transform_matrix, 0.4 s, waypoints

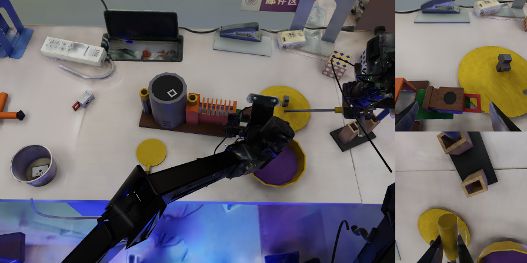R 427 -372 134, 25 -3 -97, -97 6 -25, 15. L 442 -162 73, 85 -14 -51, -17 -99 -1, 82. Camera -11 8 840, 47 -2 -88, -2 -100 1
right matrix: -0.068 -0.967 0.246 0.427 -0.998 0.062 -0.033 -0.372 0.017 -0.248 -0.969 0.134; gripper: 0.015
left matrix: 0.498 -0.169 0.851 0.442 -0.093 -0.986 -0.142 -0.162 0.862 -0.009 -0.506 0.073; gripper: 0.082

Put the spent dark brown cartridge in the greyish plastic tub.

right matrix: -0.069 -0.967 0.245 0.427 -0.997 0.063 -0.033 -0.372 0.017 -0.247 -0.969 0.134; gripper: 0.000
left matrix: 0.493 -0.184 0.850 0.454 -0.095 -0.983 -0.158 -0.167 0.865 -0.003 -0.502 0.057
